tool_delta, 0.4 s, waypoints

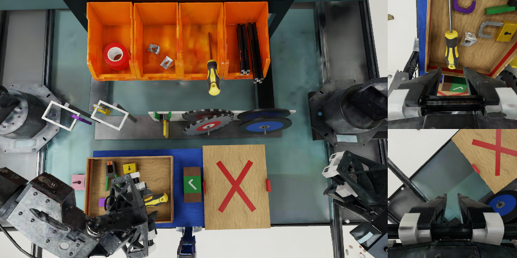R 279 441 -57, -17 96 -20, -77 0 64, 20. L -87 528 -86, 25 96 7, -27 0 96, 37. Camera 682, 2 99 16, 100 -2 0

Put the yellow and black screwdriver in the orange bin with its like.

R500500500500500500500 L510502543500500497502
